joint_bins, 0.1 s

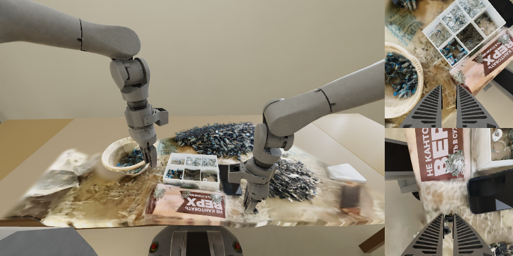R joints 24 -46 -135 -126 75 -57 5, 109 -191 16, 0 -1 -100, 99 -16 0, 21. L joints -33 42 123 -101 -126 73 17, 195 183 161, 0 0 -100, -71 -70 0, 32. Base. Camera -230 25 598, 84 0 -55, 0 -100 0

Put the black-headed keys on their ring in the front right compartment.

130 127 128 126 129 127 130 33 128 128 128 128 128 128 128 71 128 128 128
